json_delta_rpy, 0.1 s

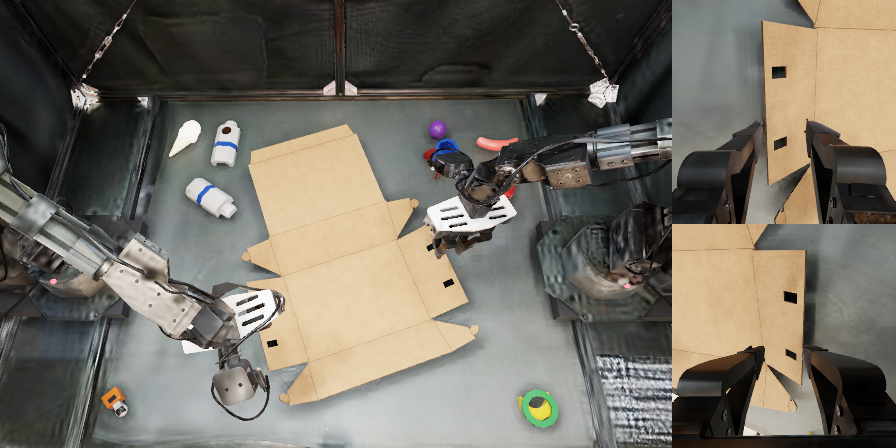R 12 -193 87, -16 22 -96, 29 -92 -26, 32. L -113 133 85, 16 -21 -96, 31 -92 25, 33. Camera -295 -15 828, 43 2 -90, 1 -100 -2

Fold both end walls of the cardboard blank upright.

{"right": {"position": {"x": 0.3, "y": 1.3, "z": -9.6}, "rotation": {"roll": 0.4, "pitch": -0.8, "yaw": -0.2}, "grip": 0.51}, "left": {"position": {"x": 0.6, "y": -1.2, "z": -9.0}, "rotation": {"roll": -0.3, "pitch": 0.3, "yaw": 0.0}, "grip": 0.52}}
